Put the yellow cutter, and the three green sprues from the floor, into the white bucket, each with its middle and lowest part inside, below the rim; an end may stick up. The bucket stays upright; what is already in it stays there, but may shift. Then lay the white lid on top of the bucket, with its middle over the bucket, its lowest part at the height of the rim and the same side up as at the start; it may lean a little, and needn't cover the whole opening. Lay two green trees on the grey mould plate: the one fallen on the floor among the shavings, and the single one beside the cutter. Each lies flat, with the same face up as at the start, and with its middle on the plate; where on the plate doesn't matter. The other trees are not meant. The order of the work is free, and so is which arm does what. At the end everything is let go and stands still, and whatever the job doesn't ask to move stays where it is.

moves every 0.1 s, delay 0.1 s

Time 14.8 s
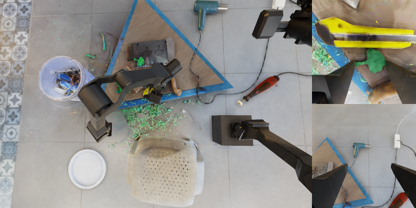C583 R582600326497566575600501503086 L496685292500600501537499593056

L498472524500514500490
L494475530501516501490
L493477531501516500490
L493477531501516500490
L492478530501516501490
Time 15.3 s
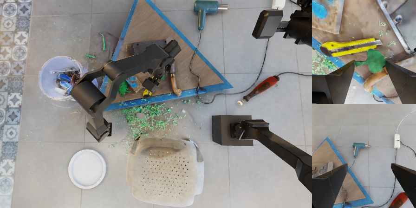C583 R582600326497566575600501503086 L494673304500600500558500581056

L495487518500509501490
L499495506
hold
hold
hold
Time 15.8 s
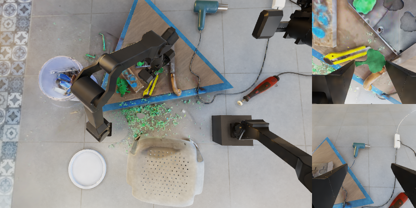C583 R582600326497566575600501503086 L492669310500600500567500574056

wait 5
L500503506500502500490
L499512521501508500490
L496522539501513500490
L492529547501516501490
L491528543501515501490
L493521529500511500490
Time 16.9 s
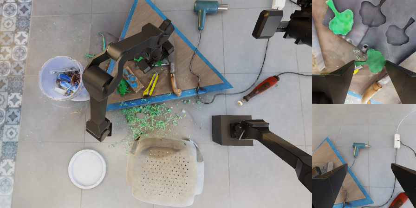C583 R582600326497566575600501503086 L490678324500600500579500562056

L497510512500505500490
L500502503
hold
hold
hold
